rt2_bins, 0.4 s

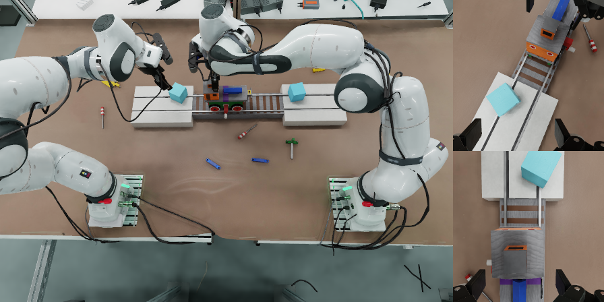R 427 84 212, 0 2 -100, 100 2 0, 87. L 397 278 266, 14 -28 -95, -90 -43 0, 88. Camera -248 14 1157, 36 2 -93, 1 -100 -2

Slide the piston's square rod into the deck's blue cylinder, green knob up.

0 100 76 125 115 129 124 3 128 128 128 128 128 128 0
